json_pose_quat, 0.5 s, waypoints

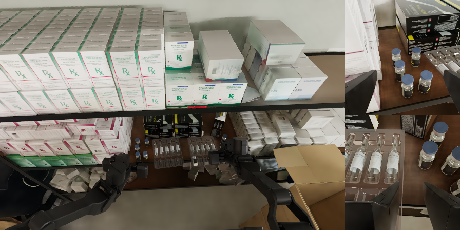R 380 -309 73, 70 6 -71, 6 -100 -3, 23. L 351 127 126, 91 -19 -38, -21 -98 -1, 69. Camera -44 -36 853, 66 -4 -75, -6 -100 0
{"right": {"position": [0.380, -0.309, 0.073], "rotation": [0.024, -0.924, -0.022, -0.380], "gripper": 0.023}, "left": {"position": [0.351, 0.127, 0.126], "rotation": [0.053, 0.824, -0.091, 0.556], "gripper": 0.069}}

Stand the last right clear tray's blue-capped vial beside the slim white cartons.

{"right": {"position": [0.381, -0.230, 0.072], "rotation": [0.027, -0.995, -0.020, -0.098]}, "left": {"gripper": 0.068}}
